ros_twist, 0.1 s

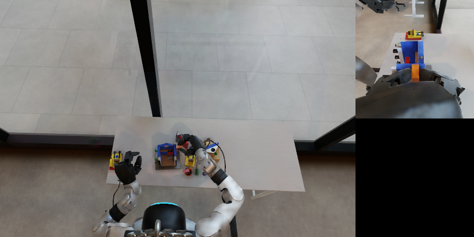R 363 -54 153, -6 86 -50, 100 5 -3, 10, tips -19 81 126, -19 97 121, -51 43 53. L 304 127 218, 85 -44 -30, 47 34 82, 15, tips 19 70 124, 14 86 122, 47 33 51. Camera 31 -30 1110, 45 -1 -89, 0 -100 2

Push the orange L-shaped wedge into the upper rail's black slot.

right_twist: {linear: {x: 0.000, y: 0.000, z: 0.000}, angular: {x: 0.01, y: -0.01, z: 0.05}}
right_gripper: {position: 0.000}
right_thumb: {thumb_x: 0.000, thumb_y: 0.000, thumb_z: 0.000}
right_index: {index_x: 0.000, index_y: 0.000, index_z: 0.000}
right_middle: {middle_x: 0.000, middle_y: 0.000, middle_z: 0.000}
left_twist: {linear: {x: 0.000, y: 0.000, z: 0.000}, angular: {x: 0.00, y: 0.00, z: 0.00}}
left_gripper: {position: 0.021}
left_thumb: {thumb_x: 0.000, thumb_y: 0.000, thumb_z: 0.000}
left_index: {index_x: 0.000, index_y: 0.000, index_z: 0.000}
left_middle: {middle_x: 0.000, middle_y: 0.000, middle_z: 0.000}
